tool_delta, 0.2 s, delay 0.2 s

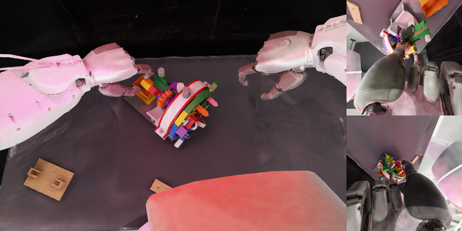R 202 526 279, -8 99 -7, 73 1 -69, 42, tips -51 -68 200, -48 -120 200, -25 -78 97, -5 -81 91, 14 -87 81. L -84 568 319, 37 91 20, 57 -40 72, 26, tips -46 77 196, -45 111 195, -27 76 99, -5 79 94, 13 84 84. Camera 803, 0 93 37, 100 0 0

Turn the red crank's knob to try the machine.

R500500500500500500502t500500500i500501500m500500500 L527482462499503497519t496493502i497509503m500500500
